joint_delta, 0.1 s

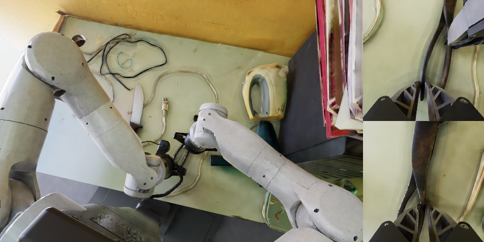R joints -17 -55 -12 -103 158 30 -65, 288 -42 16, -16 14 -98, 15 -97 -17, 7. L joints 1 -73 40 -128 -159 -44 51, 219 -7 17, 28 -17 -94, 16 -96 22, 6. Camera 174 -69 842, 24 11 -97, 42 -91 0

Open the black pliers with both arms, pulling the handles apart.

R500500500500500500501493 L476531530484526553473494
